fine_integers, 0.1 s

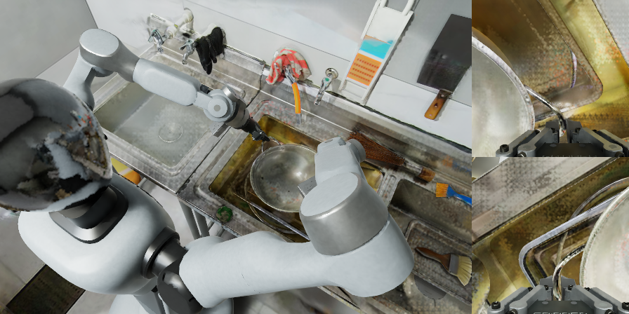R 373 -378 252, 2 -8 -100, 51 86 -6, 9. L 553 -99 218, 42 -39 -82, 56 82 -10, 9. Camera -53 -355 1132, 45 29 -85, 54 -84 -1
37250,-37763,25205,8230,29909,-1117,886,55305,-9905,21764,7201,24687,-3620,927

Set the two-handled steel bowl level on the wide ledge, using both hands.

37605,-38181,26105,8246,29769,-1243,0,56091,-10208,23677,7066,24423,-3660,0
